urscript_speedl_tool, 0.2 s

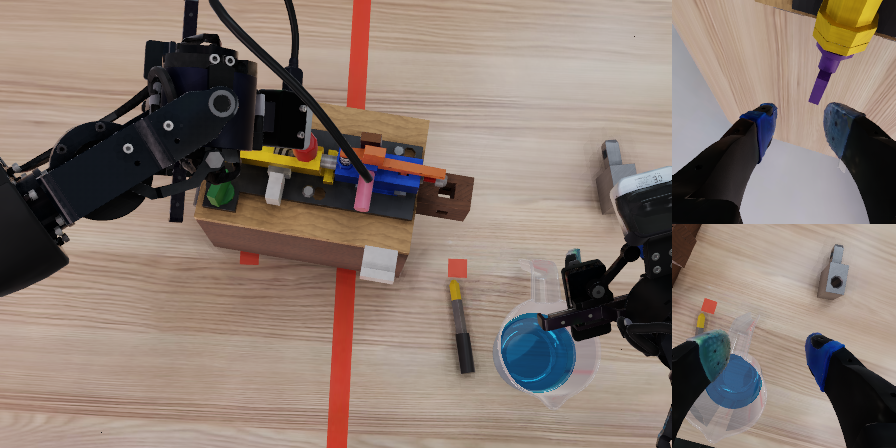R 224 647 138, -7 83 55, 97 -7 23, 49. L -139 632 253, -31 89 33, -8 32 -95, 32. Camera 819, 0 97 24, 100 0 0

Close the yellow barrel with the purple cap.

speedl(in_tool([0.033, -0.039, 0.047, 0.15, 0.25, -0.24]), a=5) # right
rq_move(120) # right
speedl(in_tool([-0.044, 0.018, 0.000, 0.00, 0.14, -0.26]), a=5) # left
rq_move(170) # left
